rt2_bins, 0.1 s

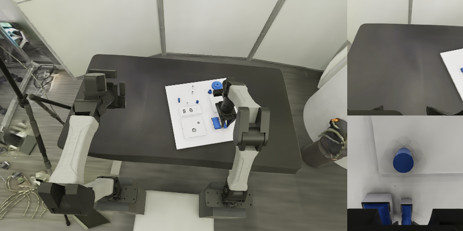R 342 -257 30, -4 -1 -100, 20 -98 1, 23. L 337 250 233, 75 0 -66, -1 -100 -1, 73. Camera -95 -15 934, 47 2 -88, 5 -100 0

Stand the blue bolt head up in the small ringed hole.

0 131 128 136 128 127 128 178 128 128 128 128 128 128 4
